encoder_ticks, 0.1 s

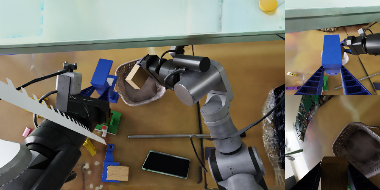R joints -53 -17 13 -88 -42 81 -19, 529 -1 208, 48 47 -75, -42 -62 -66, 54. L joints -61 59 -17 -145 58 100 19, 401 109 396, 75 -27 -60, -23 -96 15, 36. Camera 253 2 924, 24 0 -97, 0 -100 0
1448,1851,2196,1042,1573,2972,1830,54,1356,2720,1857,397,2711,3189,2268,36

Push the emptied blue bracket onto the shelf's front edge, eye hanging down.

1397,1903,2244,1116,1649,2973,1899,13,1268,2766,1785,403,2709,3212,2206,0
